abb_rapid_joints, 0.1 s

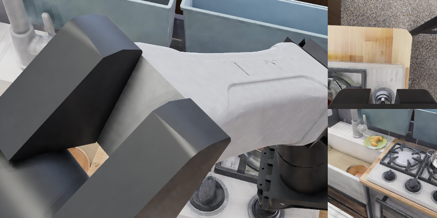R joints -36 105 70 -46 11 51, 274 -194 29, 2 -24 -97, -100 -5 0, 6. Camera 5 -132 595, 54 15 -83, 28 -96 0
MoveAbsJ [-35.5,105.1,70.4,-46.2,10.8,50.9], vmax, fine, tool0;
g_MoveTo 6.1;

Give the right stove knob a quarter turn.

MoveAbsJ [-35.0,106.4,72.2,-50.8,13.4,66.4], vmax, fine, tool0;
g_MoveTo 0.0;
